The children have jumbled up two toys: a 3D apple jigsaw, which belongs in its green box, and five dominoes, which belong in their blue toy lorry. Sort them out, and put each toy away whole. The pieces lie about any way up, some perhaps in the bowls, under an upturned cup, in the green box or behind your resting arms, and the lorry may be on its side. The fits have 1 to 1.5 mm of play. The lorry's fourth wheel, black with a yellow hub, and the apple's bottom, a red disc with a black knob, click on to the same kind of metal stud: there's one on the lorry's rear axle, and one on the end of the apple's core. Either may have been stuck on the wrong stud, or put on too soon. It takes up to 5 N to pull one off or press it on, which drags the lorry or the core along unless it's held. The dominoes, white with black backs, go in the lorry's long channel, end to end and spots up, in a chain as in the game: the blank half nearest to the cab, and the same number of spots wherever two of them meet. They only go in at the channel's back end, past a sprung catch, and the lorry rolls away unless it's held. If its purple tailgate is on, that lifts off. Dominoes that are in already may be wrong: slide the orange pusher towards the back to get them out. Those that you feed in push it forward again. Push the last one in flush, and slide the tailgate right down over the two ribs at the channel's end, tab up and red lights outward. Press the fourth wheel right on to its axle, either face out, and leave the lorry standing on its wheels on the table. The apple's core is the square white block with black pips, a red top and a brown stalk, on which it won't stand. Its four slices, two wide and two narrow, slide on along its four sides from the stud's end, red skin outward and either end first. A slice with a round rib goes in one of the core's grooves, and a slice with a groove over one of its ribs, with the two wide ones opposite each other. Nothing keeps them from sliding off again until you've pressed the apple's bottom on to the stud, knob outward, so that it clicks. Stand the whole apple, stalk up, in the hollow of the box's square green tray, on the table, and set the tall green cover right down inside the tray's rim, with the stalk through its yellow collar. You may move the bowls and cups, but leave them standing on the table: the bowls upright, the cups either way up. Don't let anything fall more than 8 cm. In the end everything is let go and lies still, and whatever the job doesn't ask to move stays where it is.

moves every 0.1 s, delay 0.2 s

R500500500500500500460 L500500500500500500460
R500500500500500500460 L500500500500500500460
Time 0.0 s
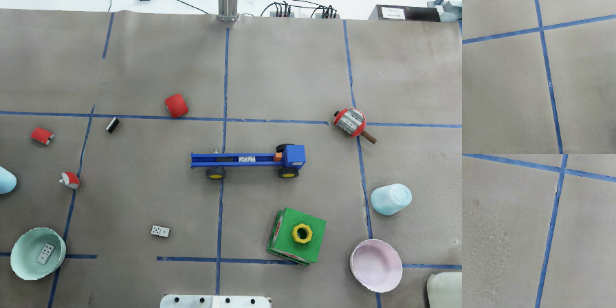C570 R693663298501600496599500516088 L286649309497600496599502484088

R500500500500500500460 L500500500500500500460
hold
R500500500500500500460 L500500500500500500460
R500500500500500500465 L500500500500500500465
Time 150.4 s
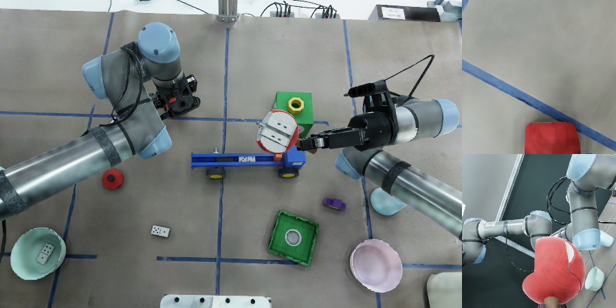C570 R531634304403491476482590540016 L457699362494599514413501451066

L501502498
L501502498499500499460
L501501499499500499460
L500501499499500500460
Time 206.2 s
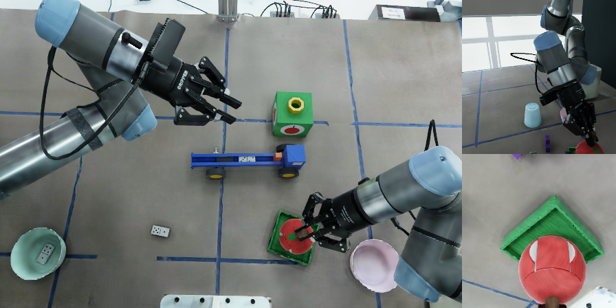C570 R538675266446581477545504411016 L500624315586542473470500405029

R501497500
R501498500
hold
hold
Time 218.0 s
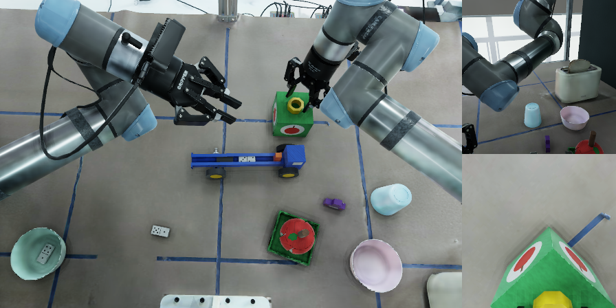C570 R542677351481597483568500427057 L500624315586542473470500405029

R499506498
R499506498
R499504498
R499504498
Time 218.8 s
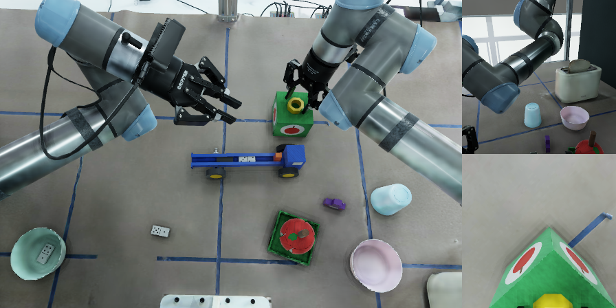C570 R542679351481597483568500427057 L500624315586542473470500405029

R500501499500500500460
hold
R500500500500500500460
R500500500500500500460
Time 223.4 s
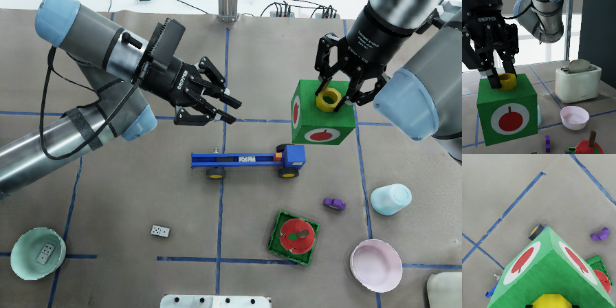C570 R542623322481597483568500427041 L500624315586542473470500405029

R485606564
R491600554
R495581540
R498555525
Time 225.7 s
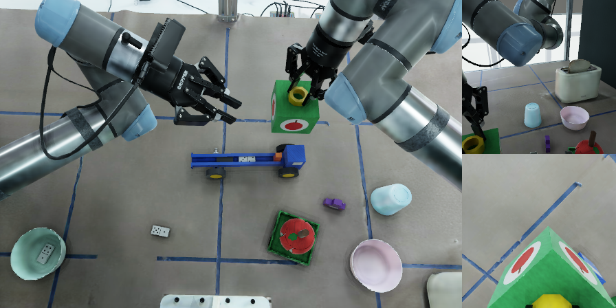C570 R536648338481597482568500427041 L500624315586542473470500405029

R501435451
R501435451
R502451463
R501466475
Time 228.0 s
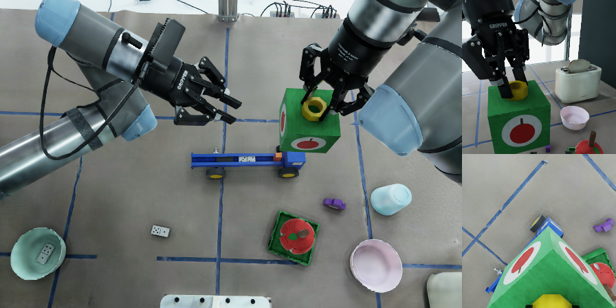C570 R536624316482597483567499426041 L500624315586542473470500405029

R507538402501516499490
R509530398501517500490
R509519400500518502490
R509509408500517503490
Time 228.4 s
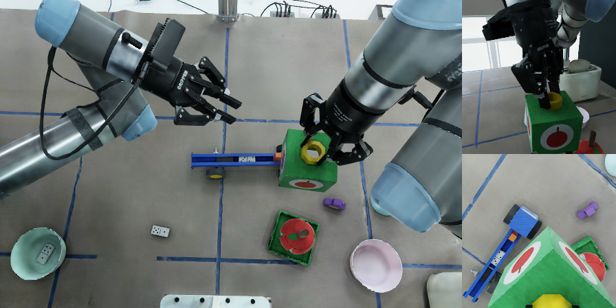C570 R537634296482597485559498419041 L500624315586542473470500405029

R508502422500515503490
R506498441500511503490
R504496462500508502490
R502496478500504502490
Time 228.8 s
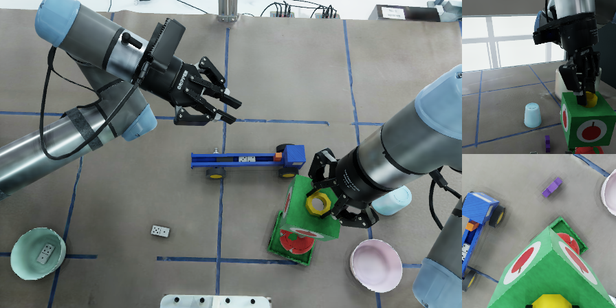C570 R538638274479597488547499412041 L500624315586542473470500405029

R501497488
R501498494
R500498497
R500499498
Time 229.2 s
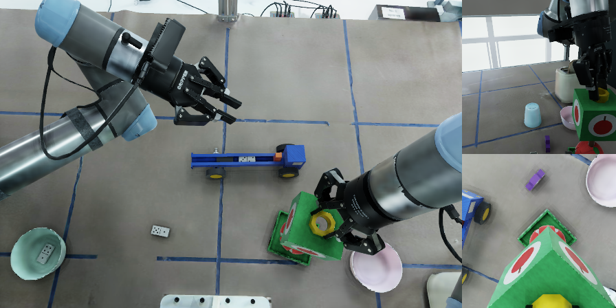C570 R539638267477597489543500410041 L500624315586542473470500405029

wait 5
R500504501
R500508501
R501512501
R501515501
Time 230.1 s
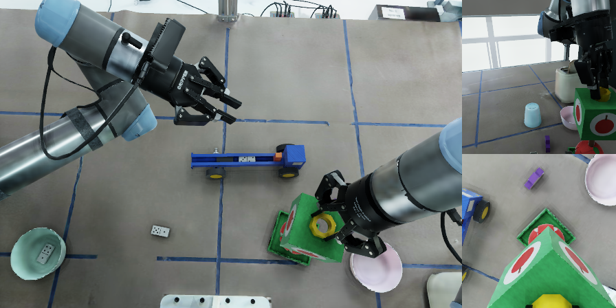C570 R539637266476597489543500410041 L500624315586542473470500405029

R501517501
R501517501
R501518501
R502518501
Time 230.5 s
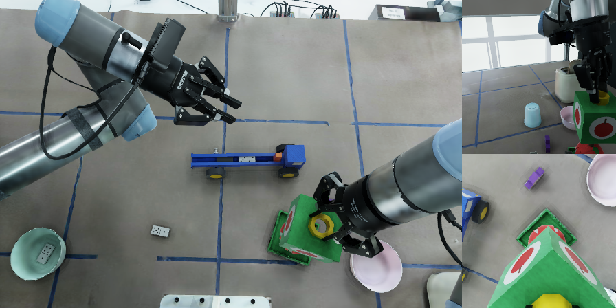C570 R539640267476597489543501410041 L500624315586542473470500405029

R502518501
R502518501
R501518501
R501516501
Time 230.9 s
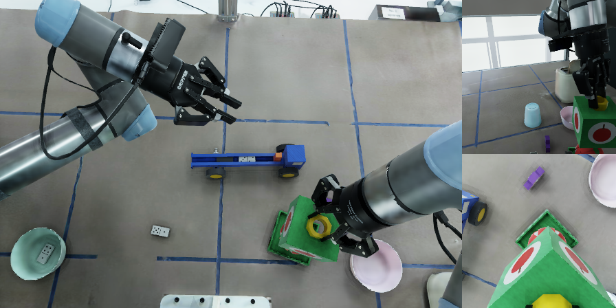C570 R539644267476597489543501410041 L500624315586542473470500405029

R501516501
R501517500
R501517500
R501518500
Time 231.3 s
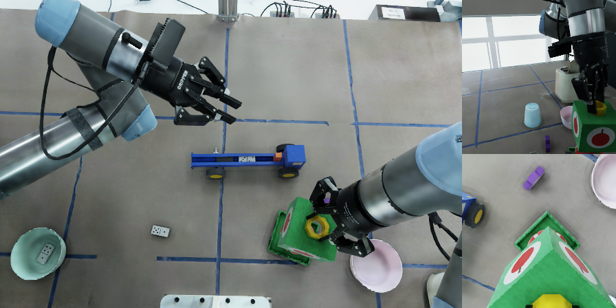C570 R539648267476597489543501410041 L500624315586542473470500405029

R501518500
R501518501
R501518501
R501518501
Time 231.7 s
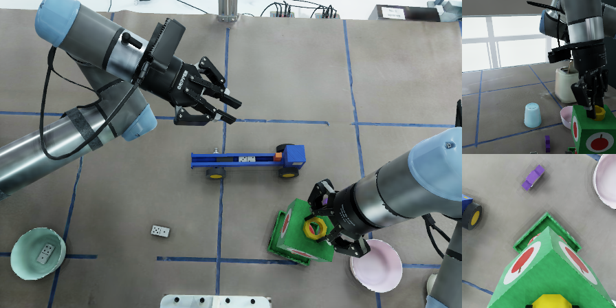C570 R539652267476597489543501410041 L500624315586542473470500405029

R500518500
R500518500
R500518500
R501516500
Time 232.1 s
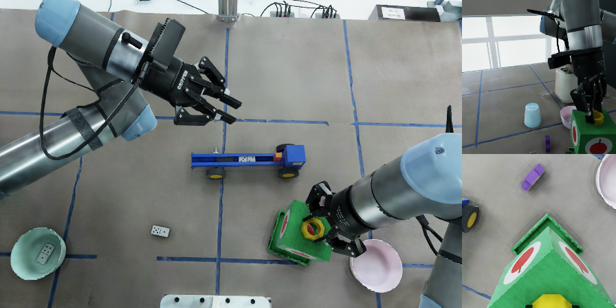C570 R539656267476597489543501410041 L500624315586542473470500405029

R501516501498501499490
R501517501497501499490
R500517502496501498490
R499517502495500498490
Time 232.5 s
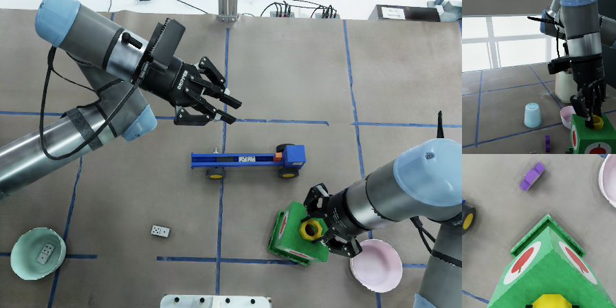C570 R539660267476597489543500410041 L500624315586542473470500405029

R499517503495500498490
R499517503495500497490
R500517503495500497490
R500517503495500497490
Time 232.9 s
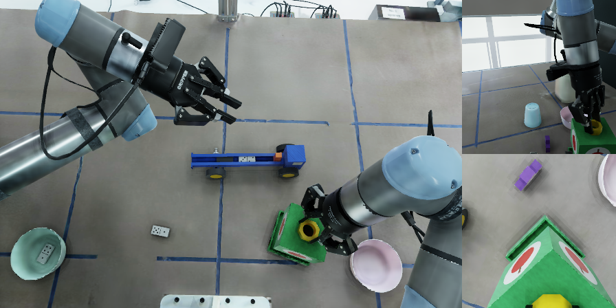C570 R539664267478596485543496410041 L500624315586542473470500405029

R500514503496500498490
R500512503497500498490
R500511502
R501510502
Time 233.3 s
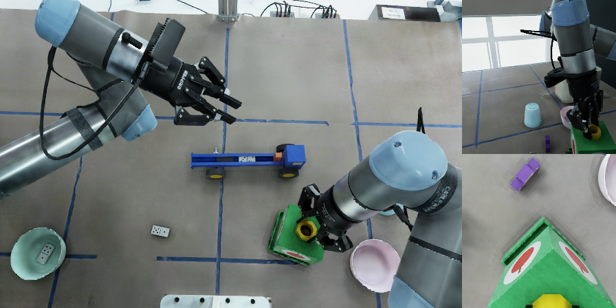C570 R539667267480596482543492410041 L500624315586542473470500405029

R501509502
R500508501
R500507501
R500507500
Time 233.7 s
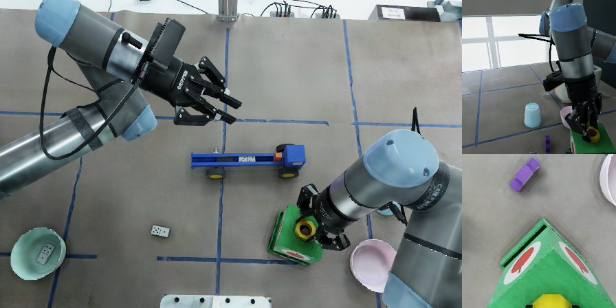C570 R539670268481596480542490410041 L500624315586542473470500405029

R500507500
R500506501
R500506501
R500504502
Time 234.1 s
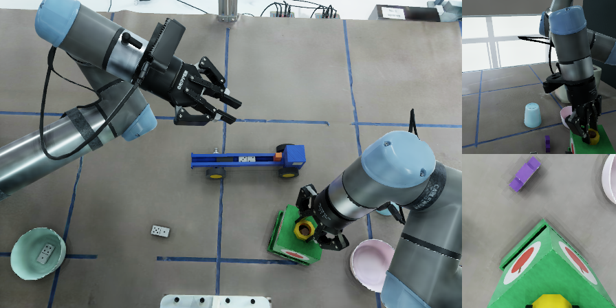C570 R539671268480596480543490410041 L500624315586542473470500405029

R499503503
R499502504
R498502504501501501490
R499502505
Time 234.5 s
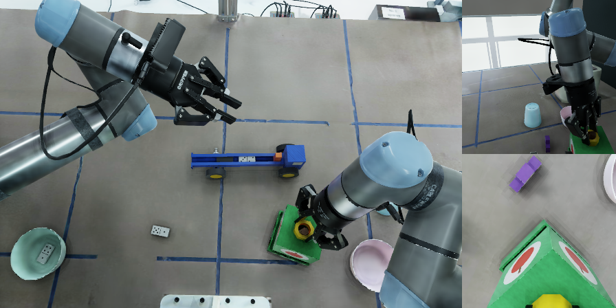C570 R539672268481596480543490410041 L500624315586542473470500405029

R499501505
R500502503502501501490
R501502502
R502503500503500501490
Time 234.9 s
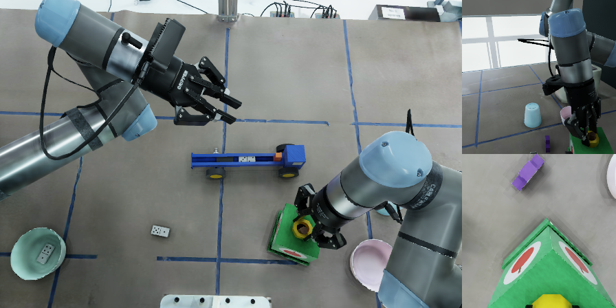C570 R538672269480596481542491410041 L500624315586542473470500405029

R502504498504500501490
R502503498503500501490
R502503498503500501490
R502502498503500502490
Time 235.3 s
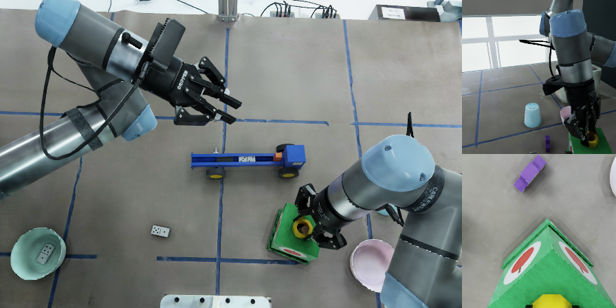C570 R538673269479596483542493410041 L500624315586542473470500405029

R502502497503500502490
R502502497503500502490
R502502497503500501490
R501503497503500501490
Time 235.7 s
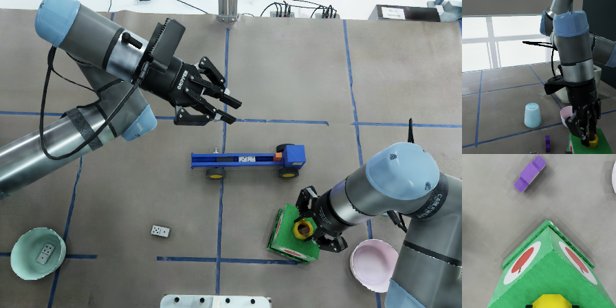C570 R539673268478596486542496409041 L500624315586542473470500405029

R501502498
R501503498
R501503499
R501503499
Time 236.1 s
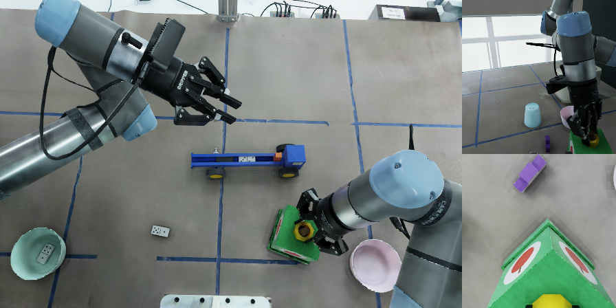C570 R539674268477597488542499409041 L500624315586542473470500405029

R501504500
R501504500
R501504500
R501505500
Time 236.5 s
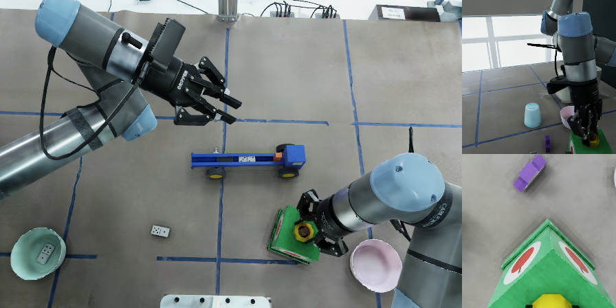C570 R539674267476596489542500409041 L500624315586542473470500405029

R501505500
R501504500
R501503500
hold
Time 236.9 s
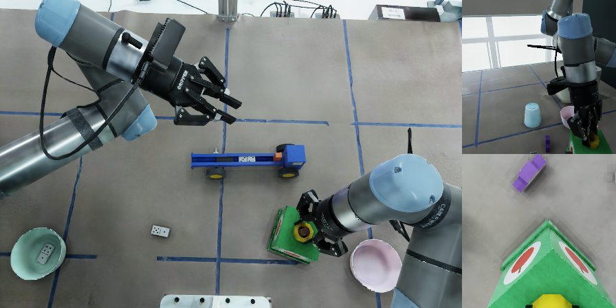C570 R539675267476596489542500409041 L500624315586542473470500405029

hold
hold
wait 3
R501502501500500500518
R501502501500500500518
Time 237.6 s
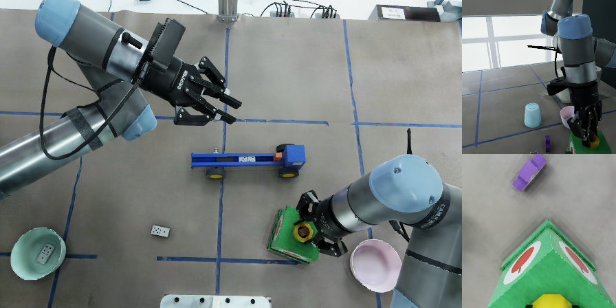C570 R539675267476596489542500409041 L500624315586542473470500405029

R501501501500500500518
R501501500500500500518
R501501500500500500517
hold
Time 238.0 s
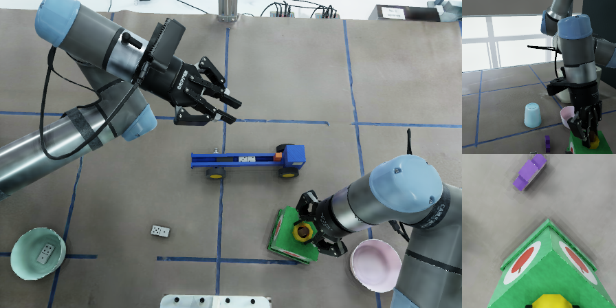C570 R539675267476596489543500410049 L500624315586542473470500405029

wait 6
R500483500
R500465500
R500448500
R500436501
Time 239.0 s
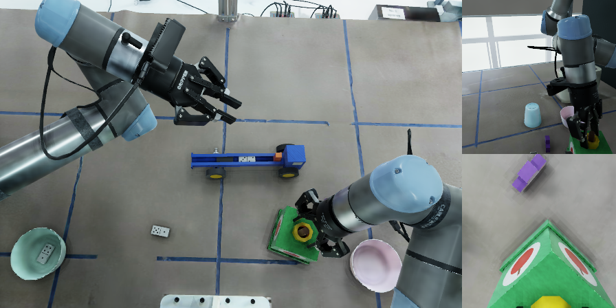C570 R539675267476596489543500410059 L500624315586542473470500405029

R500448501
R500463501
R500478500
R500488500
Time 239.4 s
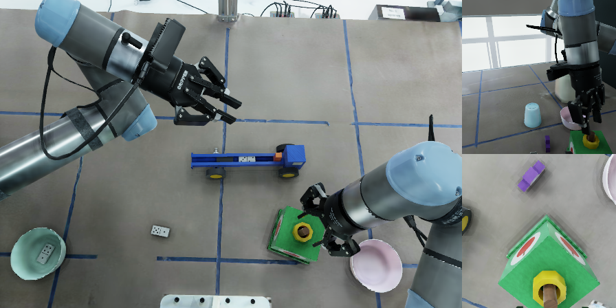C570 R539662267476596489543500410059 L500624315586542473470500405029

R499494500
hold
R499502500
R500504500
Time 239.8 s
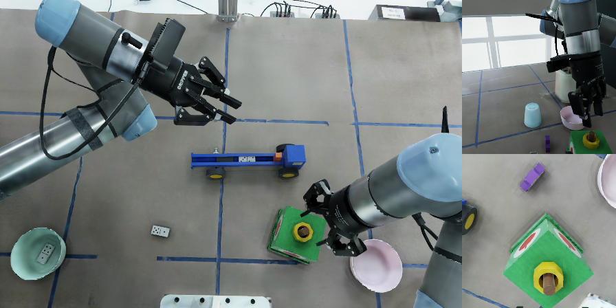C570 R539657267476596489543500410059 L500624315586542473470500405029

R500504500
R500504500
R501504500
R501503500
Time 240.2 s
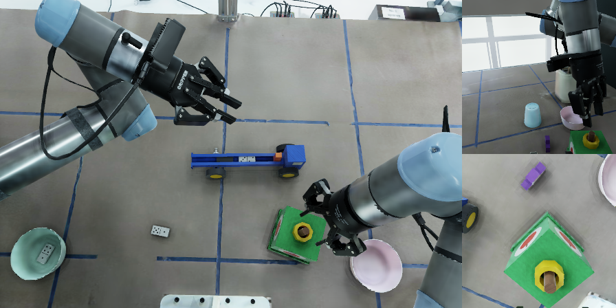C570 R539657267476596489543500410059 L500624315586542473470500405029

hold
hold
hold
hold
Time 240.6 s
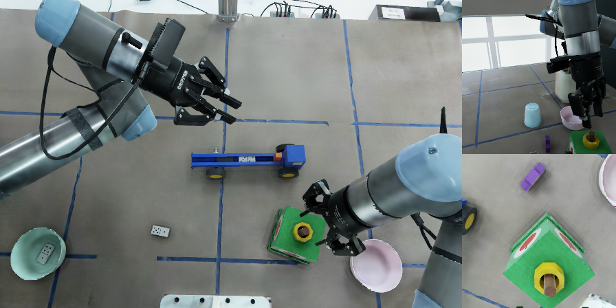C570 R539658267476596489543500410059 L500624315586542473470500405029

hold
R531512520501508494500
R606536560504527484500
R604536560504526484500
R590530551503522487500
R640535561505533482500
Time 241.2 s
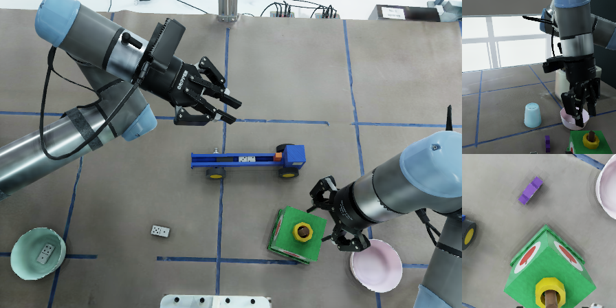C570 R547661272480598491536499407059 L500624315586542473470500405029

R613526546504526486500
R631526546504530485500
R597517531503522489500
R567511520502515493500
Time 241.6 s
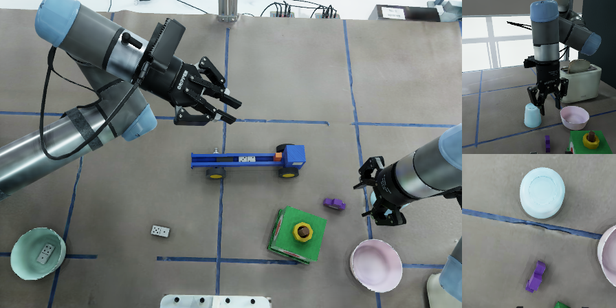C570 R576670285492600497513498401059 L500624315586542473470500405029

R539506511501509496500
R520503506501505498500
R510501503
R505500502
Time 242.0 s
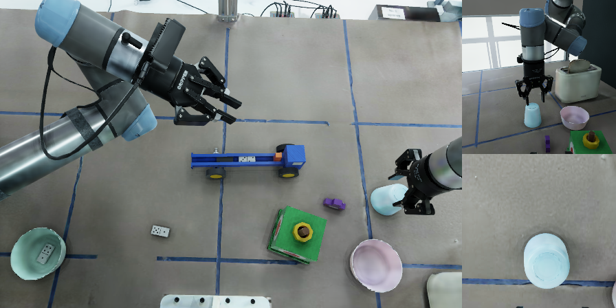C570 R595673291499600500498500400059 L500624315586542473470500405029

R502500501
hold
hold
hold
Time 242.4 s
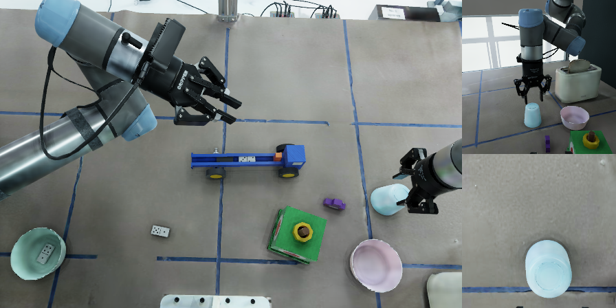C570 R597673291500600500496500400059 L500624315586542473470500405029

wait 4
R504504500500499500525
R509507500500499500525
R514510501500500500525
R517512500500500500525
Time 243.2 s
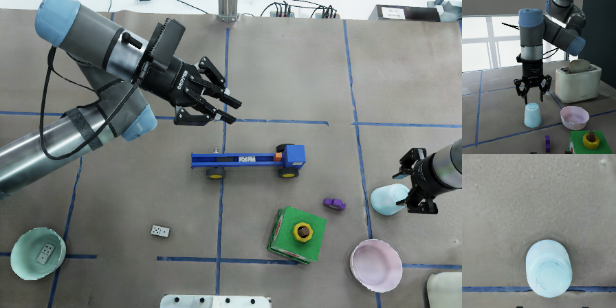C570 R597673291500600500496500400059 L500624315586542473470500405029

R518512501500500500513
R517511501
R514512501
R512512501
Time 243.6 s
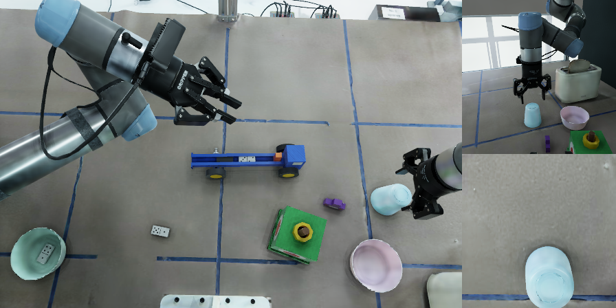C570 R600676291500600500497500400084 L500624315586542473470500405029

R510512501
R509512501
R508511500
R507511500
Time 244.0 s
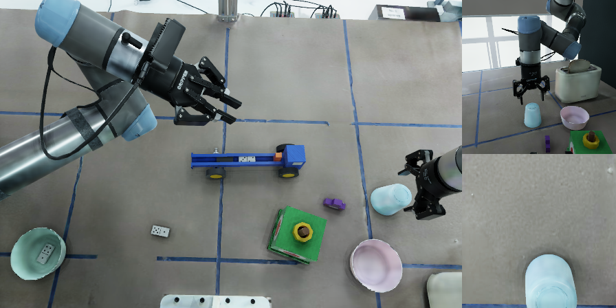C570 R603679291500600500497500400084 L500624315586542473470500405029

R506509500
R505508500
R504508500
R503507500
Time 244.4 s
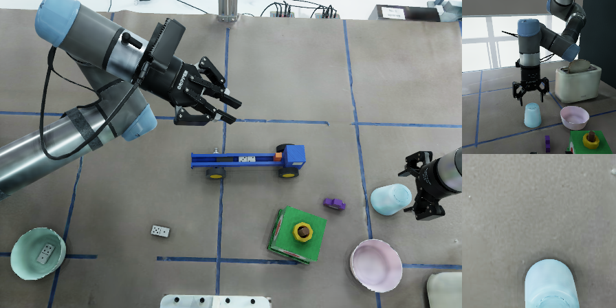C570 R604681291500600500497500400084 L500624315586542473470500405029

R502507500
R502507500
R501506500
R501505500
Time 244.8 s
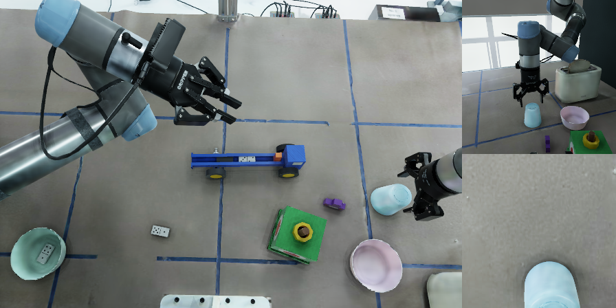C570 R605683291500600500497500400084 L500624315586542473470500405029

R501505500
R501505500
R501505500
R501504500
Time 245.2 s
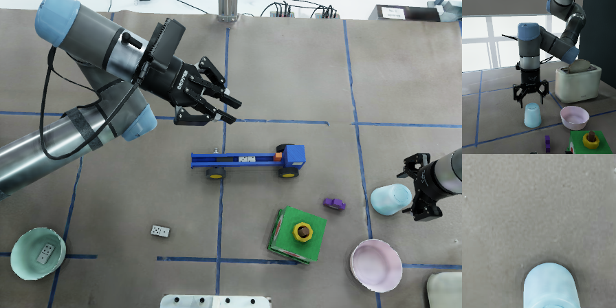C570 R605684291500600500497500400084 L500624315586542473470500405029

R501504500
R501504500
R501504500
R501504500
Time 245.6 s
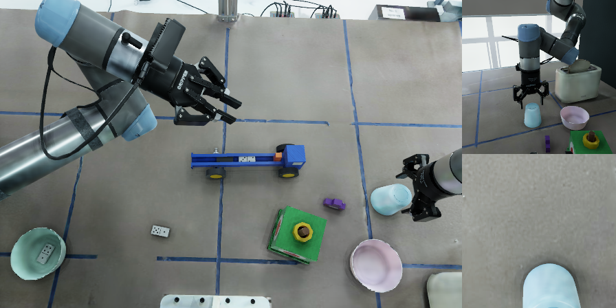C570 R605685291500600500497500400084 L500624315586542473470500405029

R500504500
R500504500
R500503501
R501502501
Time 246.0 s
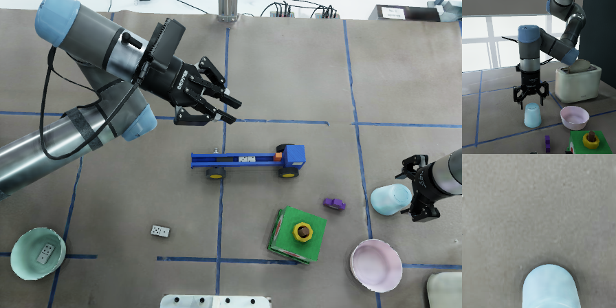C570 R605686291500600500497500400084 L500624315586542473470500405029

hold
hold
R501500500500501500460
R501500500500501500460
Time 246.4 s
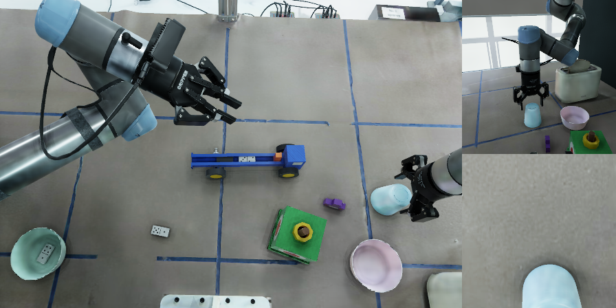C570 R605687291500600500497500400084 L500624315586542473470500405029

R501500500500501500460
hold
R501500500500500500460
R501500500500500500460
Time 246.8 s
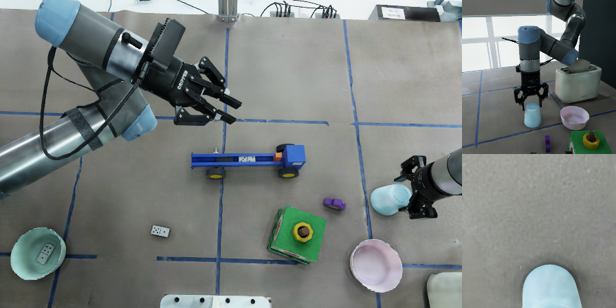C570 R605687291500600500496500400065 L500624315586542473470500405029

R501500500500500500460
R500500500500500500460
hold
hold
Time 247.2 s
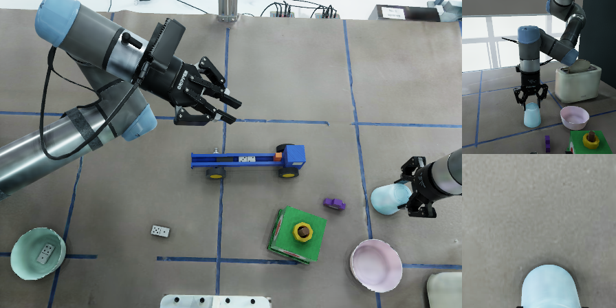C570 R605687291500600500496500400058 L500624315586542473470500405029

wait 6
R500483500
R500466500
R499449500
R500438500
R500450500
R500464499
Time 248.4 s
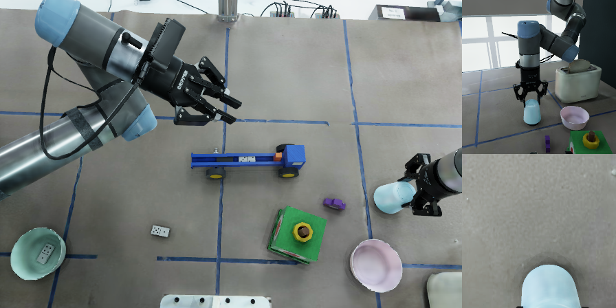C570 R605680291500600500496500400058 L500624315586542473470500405029

R501479499
R501489499
R501495500
R500497500
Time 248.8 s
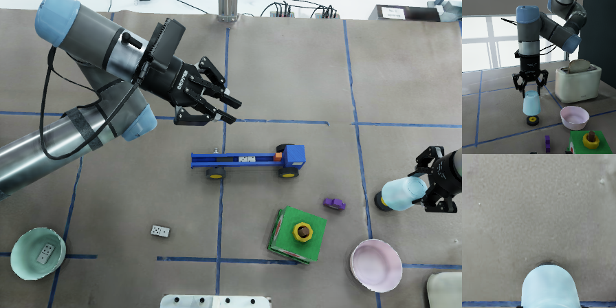C570 R605671291500600500496500400058 L500624315586542473470500405029

hold
hold
hold
hold
